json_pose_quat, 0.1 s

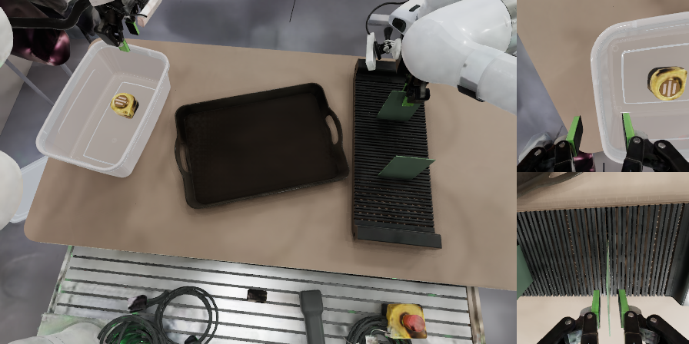R 628 -290 250, -4 -11 -99, 100 -1 -4, 21. L 714 374 265, 0 0 -100, -98 18 1, 51. Camera 162 -2 889, 36 4 -93, 11 -99 -1
{"right": {"position": [0.628, -0.290, 0.250], "rotation": [0.025, 0.709, 0.702, -0.055], "gripper": 0.021}, "left": {"position": [0.714, 0.374, 0.265], "rotation": [0.002, 0.639, -0.769, -0.002], "gripper": 0.051}}

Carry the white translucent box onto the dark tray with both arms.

{"right": {"position": [0.626, -0.291, 0.261], "rotation": [0.024, 0.709, 0.703, -0.056], "gripper": 0.042}, "left": {"position": [0.716, 0.374, 0.237], "rotation": [0.001, 0.638, -0.770, 0.001]}}
